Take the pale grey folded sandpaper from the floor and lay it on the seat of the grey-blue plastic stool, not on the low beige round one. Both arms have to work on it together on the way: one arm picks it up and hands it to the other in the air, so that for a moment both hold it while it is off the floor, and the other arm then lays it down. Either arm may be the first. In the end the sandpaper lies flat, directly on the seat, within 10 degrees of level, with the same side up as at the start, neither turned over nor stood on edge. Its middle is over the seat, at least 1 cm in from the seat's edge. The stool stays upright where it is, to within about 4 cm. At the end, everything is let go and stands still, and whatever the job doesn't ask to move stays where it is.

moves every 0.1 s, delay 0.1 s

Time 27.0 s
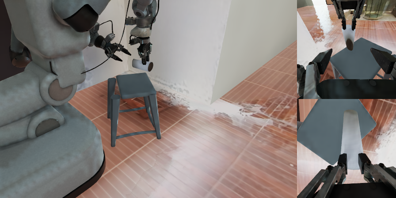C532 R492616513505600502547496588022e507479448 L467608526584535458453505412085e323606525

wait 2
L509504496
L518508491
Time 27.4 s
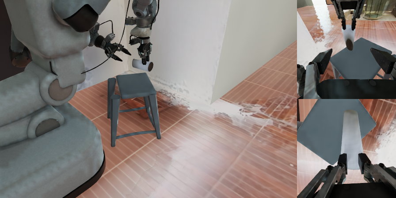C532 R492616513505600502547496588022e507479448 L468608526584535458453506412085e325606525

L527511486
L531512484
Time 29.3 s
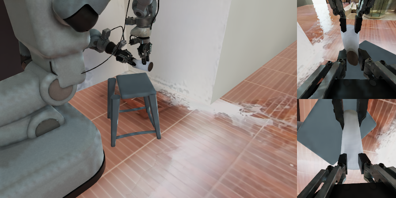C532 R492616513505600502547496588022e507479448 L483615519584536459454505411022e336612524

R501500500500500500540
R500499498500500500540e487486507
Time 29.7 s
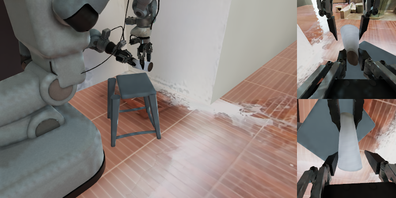C532 R493616514505600503547495588072e504476450 L482614518584535458453505412022e336612524

R508488492499500500513 L500501502
R511479490e486481485 L496512497499503501490
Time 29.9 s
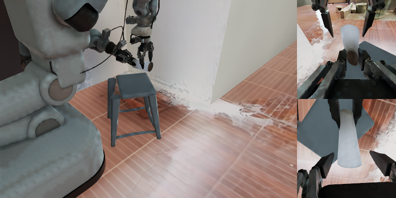C532 R494613513506600503547495588084e502473449 L483614518584535458453505412022e336612524

R516473489e483478480 L493524492498506501490
R519470488 L490537489497508502490
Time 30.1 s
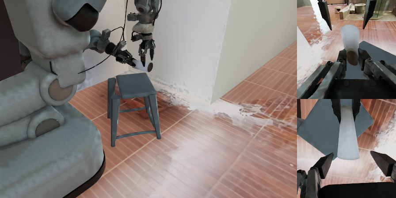C532 R497608511505600502546495588085e499469445 L482617517582534454450505414022e336611524

R518471488 L488542486497509503490
R513479492 L490534490498507503490
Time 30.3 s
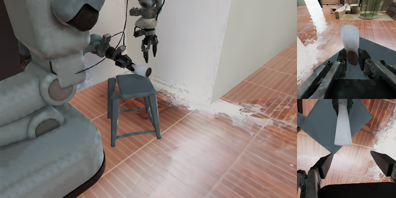C532 R500602508505600502546496588085e497466440 L480625514578534448444502417022e336611525

R509486495 L493522494499504503490
R504493496 L497510498
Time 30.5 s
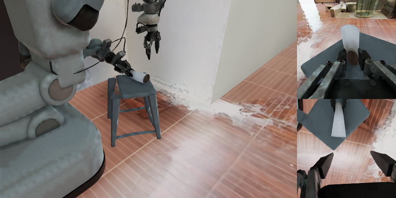C532 R502600507506600502547495588085e496465437 L478629512576535446442500419022e335611525

R502497498 L498505500
L499502501
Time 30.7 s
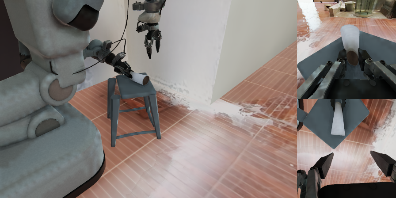C532 R502599507506600502547495588085e496465437 L478630512576535445441500419022e335611525

L499502501
hold
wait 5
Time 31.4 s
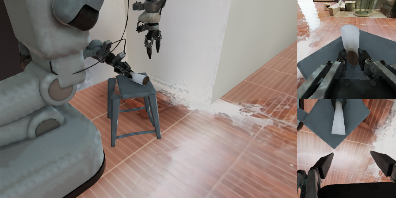C532 R502599507505600502547495588085e496465437 L478630512576536445441500419022e335611526

L500503500
L500506500
L500507500
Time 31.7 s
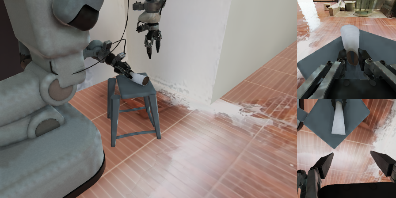C532 R502599507505600502547495588085e496465437 L478631512576536445441500419022e335611526

L500507499
L500508499
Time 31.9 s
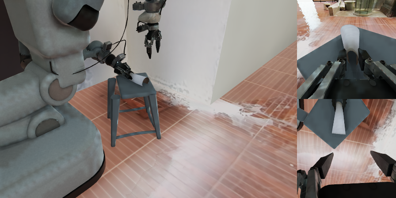C532 R502599507505600502547495588085e496465437 L478632512576536445441501419022e335611526

L500509499
L500500500500500500490
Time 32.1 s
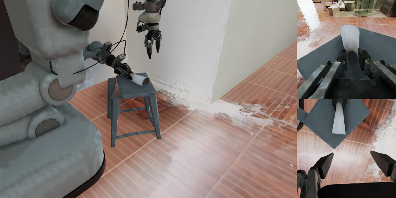C532 R502599507505600502547495588085e496465437 L478633512576535445441501419022e335611525

L500500500
hold
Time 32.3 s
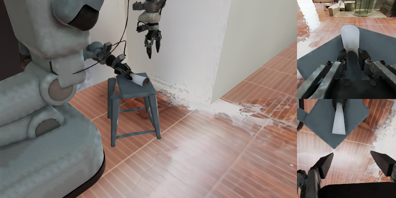C532 R502599507505600502547495588085e496465437 L478633512576535445441501419022e335611525

hold
L500500500500500500540
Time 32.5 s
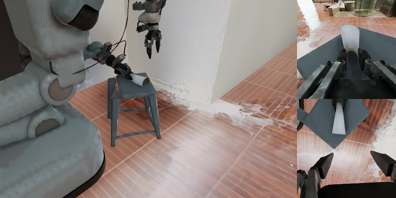C532 R502599507505600502547495588085e496465437 L478633512576535445441501419026e335611525

L500500500500500500540
L499499501500500500540
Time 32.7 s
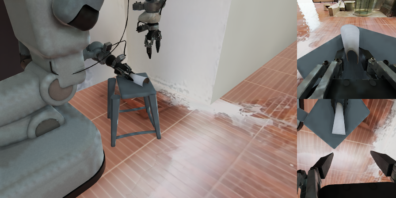C532 R502599507505600502547495588085e496465437 L478633512576535445441501419049e335611525

L499498501500500500535
L496493503500500500523
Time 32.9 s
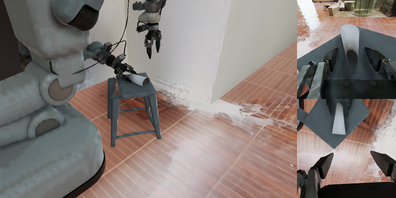C532 R502599507505600502547495588085e496465437 L478633512576535445441501419072e335611526

L493487505500500500512
L489478509
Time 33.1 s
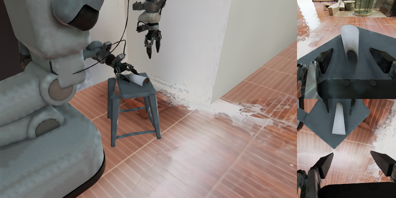C532 R502599507505600502547495588085e496465437 L476630514575536445441501419084e334610527

L485472510
L484470511
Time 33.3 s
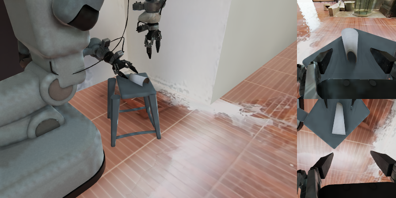C532 R502599507505600502547495588085e496465437 L474626516575536445441501419084e332609528

L484471510
L488478508
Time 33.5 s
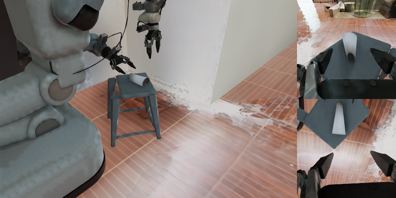C532 R502599507505600502547495588085e496465437 L470619518575536445441501419084e330607530

L492485505
L496493502
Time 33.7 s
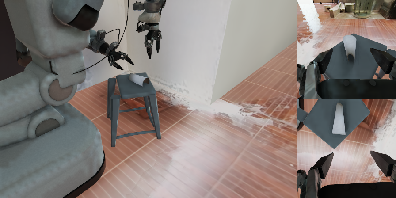C532 R502599507505600502547495588085e496465437 L469617519576536445441501419084e329607530

L498497500
hold
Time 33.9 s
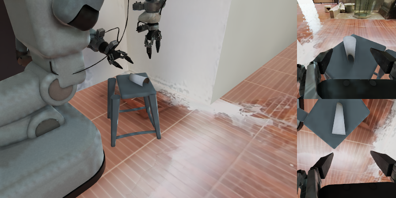C532 R502599507505600502547495588085e496465437 L469616519576536445441501419084e329607530

hold
hold
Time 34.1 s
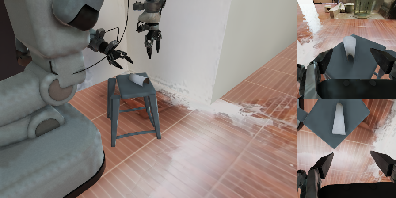C532 R502599507505600502547495588085e496465437 L469616519576536445441501419084e329606530

hold
hold
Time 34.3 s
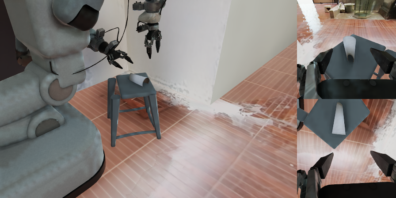C532 R502599507505600502547495588085e496465437 L469616519576535445441501419084e328606530

hold
hold
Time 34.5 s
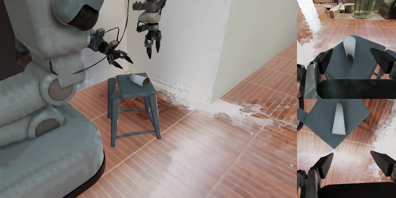C532 R502599507505600502547495588085e496465437 L468616519576535445441501419084e328606530

hold
hold
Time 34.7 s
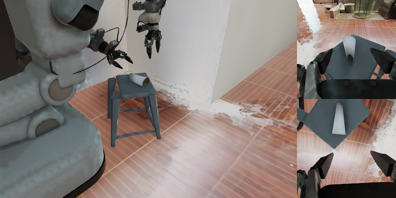C532 R503599507505600502547495588085e496465437 L468616519576535445441501419084e328606530

hold
hold
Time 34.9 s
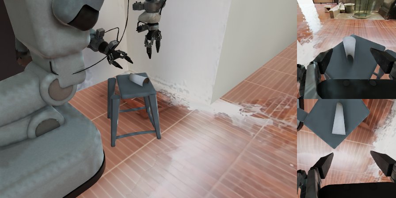C532 R503599507505600502547495588085e496465437 L468616519576535445441501419084e328606530

hold
